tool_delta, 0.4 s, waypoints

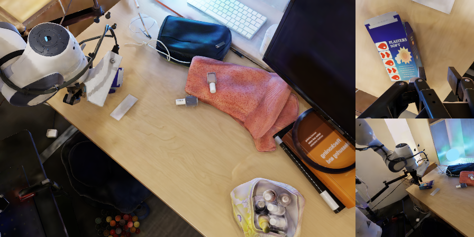R -268 810 477, -9 96 26, -33 22 -92, 36. Camera 923, 0 90 43, 100 0 0

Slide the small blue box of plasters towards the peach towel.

R442464532501491481501
